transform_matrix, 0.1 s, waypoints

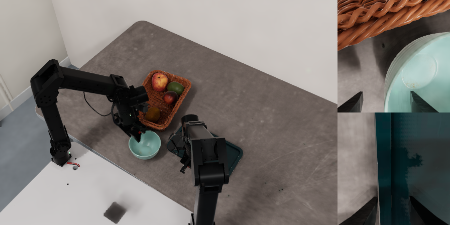R 264 -132 16, 18 -2 -98, 98 -3 18, 29. L 208 113 48, -8 -26 -96, -19 -94 27, 44. Camera -364 -411 1154, 53 34 -78, 54 -84 0
right matrix: 0.030 0.983 0.181 0.264 0.999 -0.028 -0.017 -0.132 -0.012 0.181 -0.983 0.016; gripper: 0.029
left matrix: 0.979 -0.191 -0.077 0.208 -0.205 -0.942 -0.264 0.113 -0.022 0.274 -0.961 0.048; gripper: 0.044

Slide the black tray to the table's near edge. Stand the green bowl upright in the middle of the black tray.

right matrix: 0.028 0.986 0.163 0.260 1.000 -0.027 -0.013 -0.132 -0.009 0.163 -0.987 0.012; gripper: 0.007
left matrix: 0.981 -0.185 -0.066 0.209 -0.196 -0.944 -0.265 0.113 -0.013 0.273 -0.962 0.046; gripper: 0.000
